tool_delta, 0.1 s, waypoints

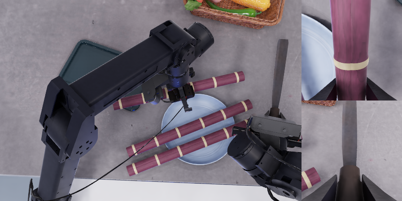R 238 726 234, 30 50 81, 95 -13 -27, 26. L 18 763 323, 4 100 1, -23 0 97, 28. Camera 852, -7 93 36, 100 7 0

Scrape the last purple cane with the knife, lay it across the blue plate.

R500518512514501503474 L489468513499495488472
